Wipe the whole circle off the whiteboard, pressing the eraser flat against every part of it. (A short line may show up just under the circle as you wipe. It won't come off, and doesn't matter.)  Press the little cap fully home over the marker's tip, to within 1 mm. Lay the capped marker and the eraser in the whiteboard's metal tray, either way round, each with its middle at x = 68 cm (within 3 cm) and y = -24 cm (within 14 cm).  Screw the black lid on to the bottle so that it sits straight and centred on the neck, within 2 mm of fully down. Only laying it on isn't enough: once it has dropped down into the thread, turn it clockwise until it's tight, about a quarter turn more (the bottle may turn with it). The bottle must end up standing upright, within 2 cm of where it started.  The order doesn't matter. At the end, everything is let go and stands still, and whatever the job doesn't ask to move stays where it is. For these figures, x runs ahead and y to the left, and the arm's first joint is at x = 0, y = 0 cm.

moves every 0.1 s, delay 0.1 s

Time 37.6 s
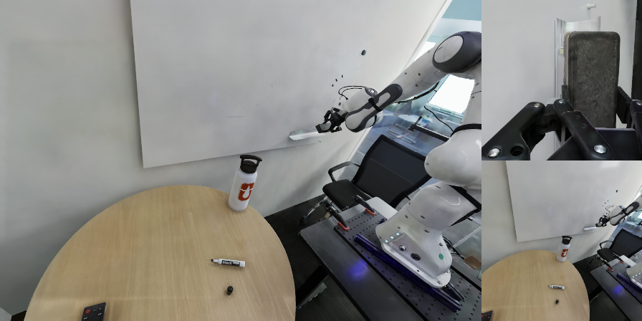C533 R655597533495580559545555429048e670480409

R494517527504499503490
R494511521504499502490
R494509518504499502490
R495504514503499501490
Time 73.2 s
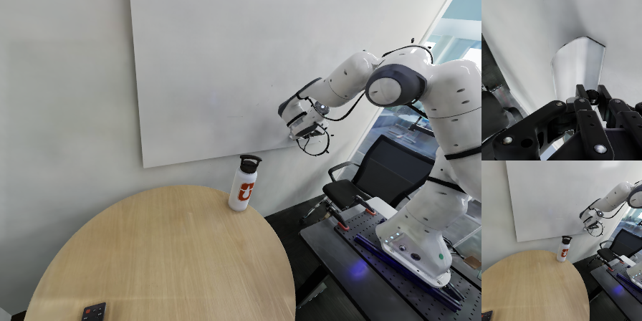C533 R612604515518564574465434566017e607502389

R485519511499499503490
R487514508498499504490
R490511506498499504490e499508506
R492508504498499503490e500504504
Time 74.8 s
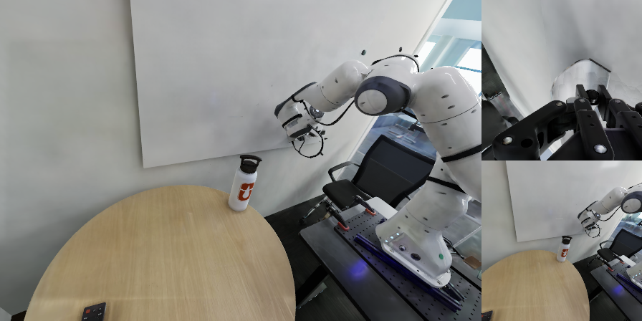C533 R608609518516566574466433566017e605508391

hold
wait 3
R500499500500500500514
R500499499500500500511
R500499499500500500511
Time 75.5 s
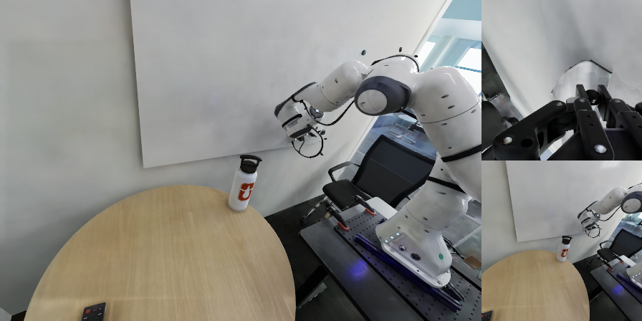C533 R608609517515566574466433566025e605508392

hold
R500498499
R500498498
R499490489
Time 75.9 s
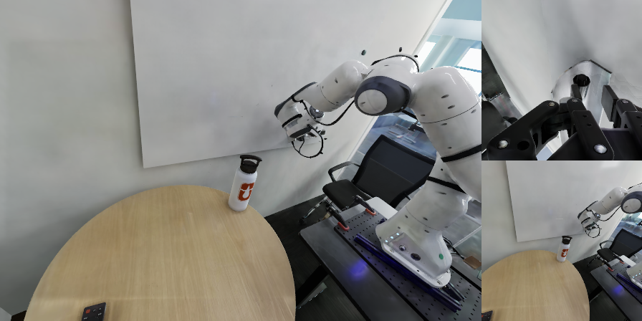C533 R608609517515566574466433566028e605507391

R497482480
R499468466
R503457455
R509451447499500500535
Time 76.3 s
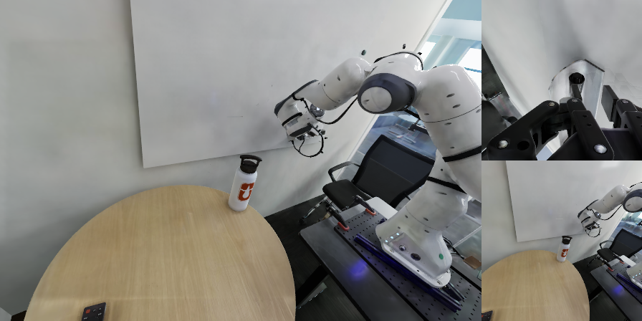C533 R606603513515565575466432565028e606502387

R513450444498500500535e519444453
R515458449498500500540e521450459
R514466457498500500540
R513480470498500500537
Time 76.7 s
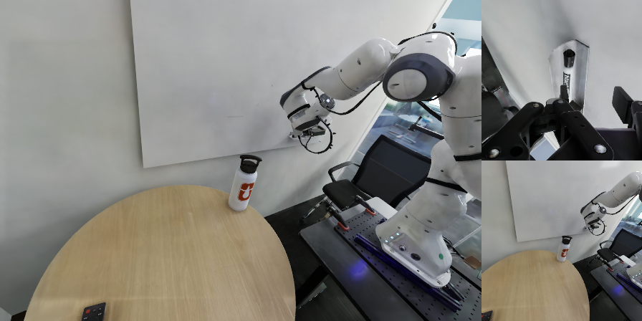C533 R607590501515564575466432565059e609492377

R512490480498500500528
R511494489499500500518
R509496493499500499509
R506496495
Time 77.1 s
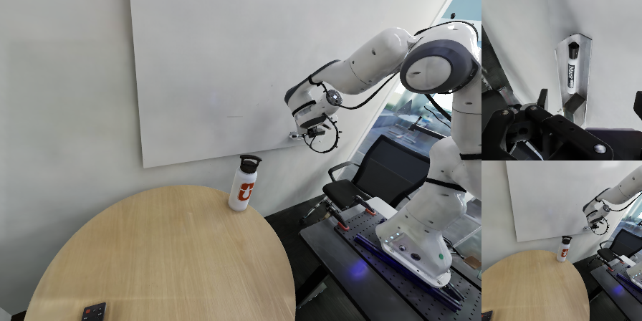C533 R609588497515566574466433566087e612487374

R504496496
R503496496e501497495
R502496497e500498495
R501497498
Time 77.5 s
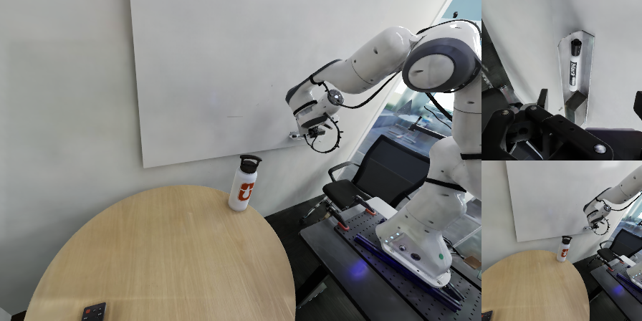C533 R610588497515566574466434566087e612486374

hold
hold
hold
R500502501
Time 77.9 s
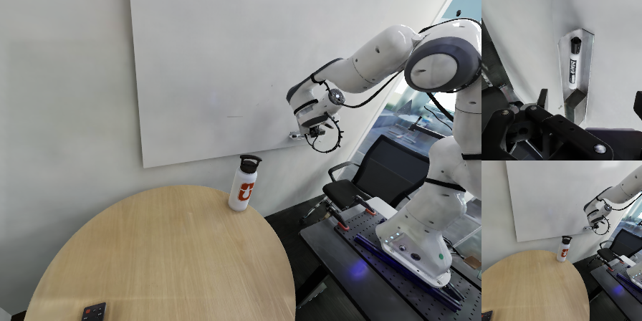C533 R610587496516566574466434566087e612486373

R499502502
R499502502
R499502502
R499501502
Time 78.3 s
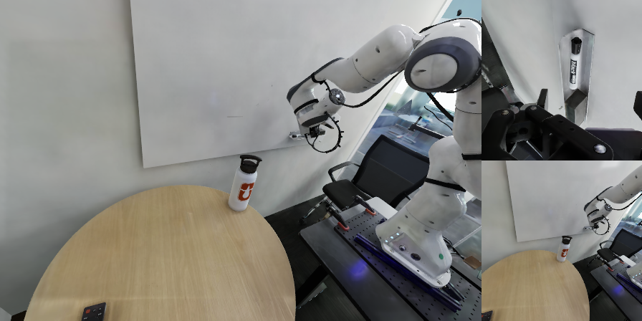C533 R610587496515566573466434567087e612486373

hold
hold
hold
hold
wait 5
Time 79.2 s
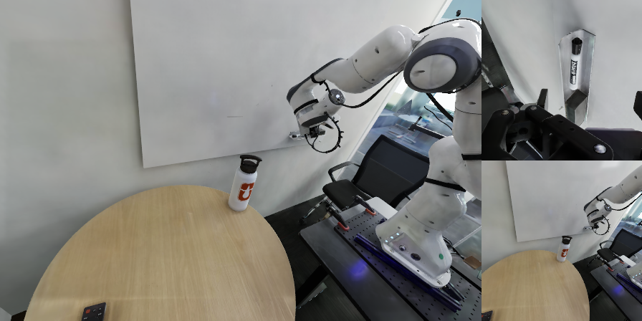C533 R610588496515566574466434567087e612486373

hold
hold
hold
hold
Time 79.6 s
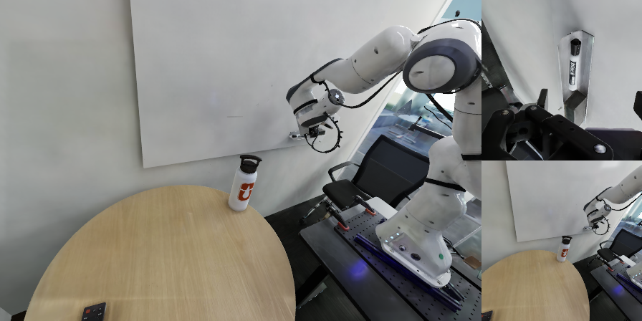C533 R610588496515566574466434566087e612486373

done
